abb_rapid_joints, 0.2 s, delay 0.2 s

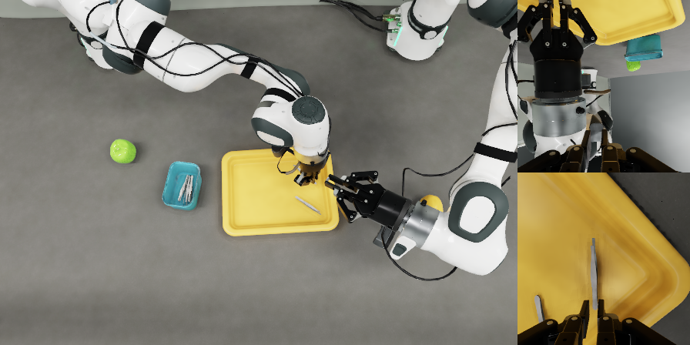R joints 37 75 36 -45 -40 120 -161, 485 155 33, 9 12 -99, -74 68 2, 14. L joints 7 52 -22 -73 -53 84 -56, 572 171 255, -52 -83 -19, 85 -53 0, 16. Camera 838 36 1053, -34 -4 -94, 0 100 -4
T_ROB_R: MoveAbsJ [37.2,75.4,36.4,-45.2,-40.4,119.8,-160.6], vmax, fine, tool0;
T_ROB_R: g_MoveTo 13.6;
T_ROB_L: MoveAbsJ [6.6,52.2,-22.4,-73.3,-53.0,84.1,-56.3], vmax, fine, tool0;
T_ROB_L: g_MoveTo 15.6;

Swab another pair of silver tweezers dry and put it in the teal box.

T_ROB_R: MoveAbsJ [37.7,76.5,35.8,-44.2,-40.2,120.3,-160.9], vmax, fine, tool0;
T_ROB_R: g_MoveTo 21.1;
T_ROB_L: g_MoveTo 0.0;
